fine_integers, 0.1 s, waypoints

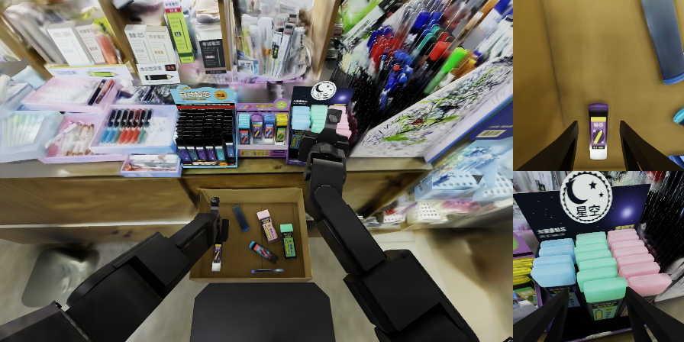R 595 -141 422, 91 -18 -38, -20 -98 -1, 57. L 431 166 68, 7 0 -100, -2 -100 0, 42. Base. Camera 218 25 882, 50 0 -86, 0 -100 0
59465,-14141,42158,25080,-2548,16918,5742,43121,16554,6775,-31362,282,-1073,4168,0,0,0

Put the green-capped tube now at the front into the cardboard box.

59252,-14538,42075,25049,-2729,16995,5874,43068,16641,6719,-31313,381,-878,4300,-29,-4,5
